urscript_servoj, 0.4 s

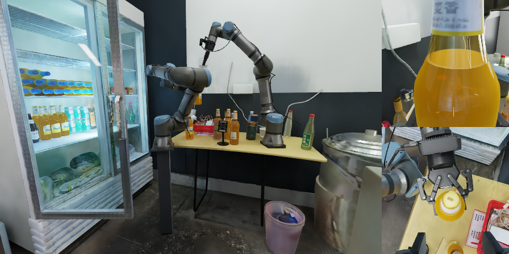R joints -11 -102 -35 -115 93 -6, 225 89 587, 3 34 -94, 100 -8 0, 62. L joints -60 -50 -119 -160 28 152, 232 133 375, 8 -97 -21, -100 -9 0, 70. Camera -1278 287 362, 98 -6 -20, -6 -100 -1
servoj([-0.1986, -1.7722, -0.6090, -2.0121, 1.6209, -0.1123]) # right
rq_move(75) # right
servoj([-1.0461, -0.8681, -2.0824, -2.7960, 0.4833, 2.6598]) # left
rq_move(50) # left

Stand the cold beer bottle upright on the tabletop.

servoj([-0.1889, -1.7396, -0.8199, -1.8330, 1.6173, -0.1029]) # right
rq_move(73) # right
servoj([-1.0461, -0.8705, -2.0818, -2.7976, 0.4824, 2.6598]) # left
rq_move(168) # left
